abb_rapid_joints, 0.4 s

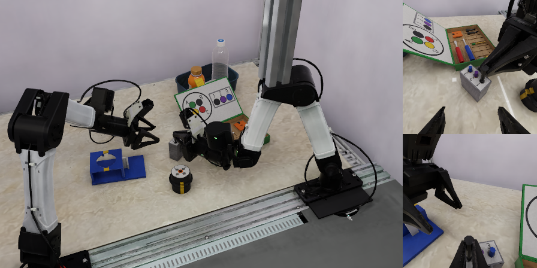R joints 66 115 39 67 38 5, 280 -29 99, 88 46 -13, 46 -89 1, 10. L joints -32 113 68 -3 53 41, 315 38 100, -9 -89 -45, -100 9 1, 60. Camera -643 245 909, 72 -27 -64, -36 -93 -1
T_ROB_R: MoveAbsJ [66.0,114.5,38.5,67.1,37.9,4.5], vmax, fine, tool0;
T_ROB_R: g_MoveTo 9.7;
T_ROB_L: MoveAbsJ [-32.2,113.1,68.2,-2.6,52.7,40.7], vmax, fine, tool0;
T_ROB_L: g_MoveTo 59.6;

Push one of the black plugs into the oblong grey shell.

T_ROB_R: MoveAbsJ [65.9,118.6,38.2,72.6,37.8,4.6], vmax, fine, tool0;
T_ROB_R: g_MoveTo 0.0;
T_ROB_L: g_MoveTo 59.7;
